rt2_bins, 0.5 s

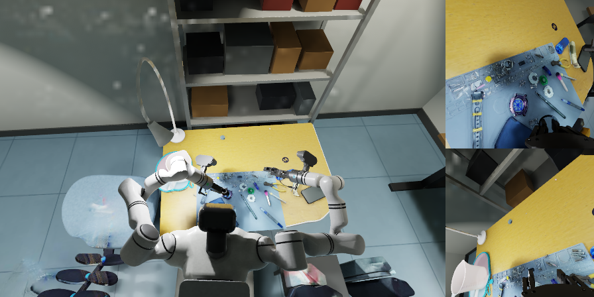R 389 -243 144, 48 56 -68, -5 -75 -66, 46. L 284 -34 102, 1 -58 -81, -37 -76 54, 14. Camera -152 -3 1195, 53 -1 -85, 3 -100 3

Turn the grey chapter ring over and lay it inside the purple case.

0 160 96 111 86 140 116 67 128 130 113 174 129 130 169
